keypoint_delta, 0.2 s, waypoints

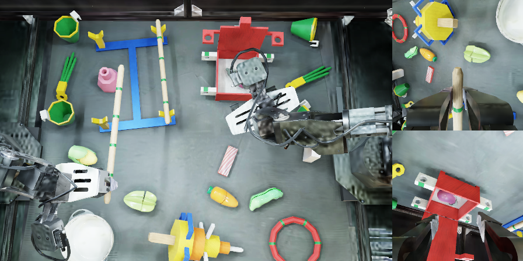R 125 774 275, -13 83 55, -91 11 -39, 49. L -167 703 76, 48 88 -3, -88 48 5, 9. Camera 908, 0 97 26, 100 0 0

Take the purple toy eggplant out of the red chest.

R496500509497498502516511490 L500500500509495499492504500
